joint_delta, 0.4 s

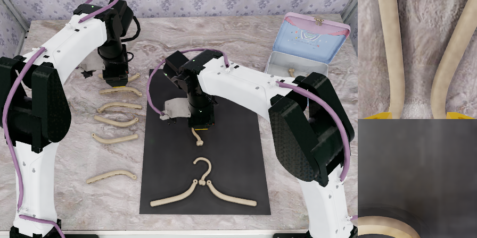R joints 40 127 98 -63 3 -51, 325 -48 30, 1 -7 -100, 100 1 1, 7. L joints -16 134 117 -68 -7 -113, 464 192 58, 10 9 -99, 99 12 11, 31. Camera 1 -1 704, 44 2 -90, 0 -100 -2

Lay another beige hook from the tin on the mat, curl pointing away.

R503491504479512492493 L507540514465482487501
